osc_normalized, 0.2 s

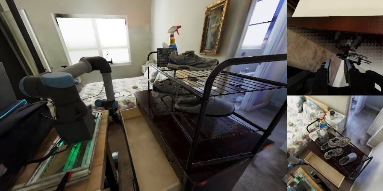R 199 325 -246, 43 -68 -59, 36 -47 81, 21. Camera 283 -555 442, 21 88 -43, 97 -26 -5

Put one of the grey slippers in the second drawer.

[-0.067, 0.029, 0.255, 0.117, 0.007, -0.050, 0.01]
